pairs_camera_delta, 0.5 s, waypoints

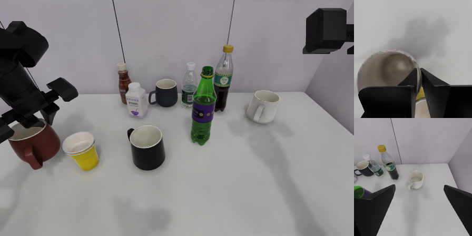R 304 -134 339, 1 -1 100, 100 1 -1, 86. L -336 15 441, -20 55 81, 57 -61 55, 4. Camera 404, 0 -78 -63

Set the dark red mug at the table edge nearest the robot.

R: position x=+0 y=+0 z=+0 | L: position x=+34 y=+66 z=-72 rotation rx=-0.2 ry=-32.1 rz=-27.0 grip=-4
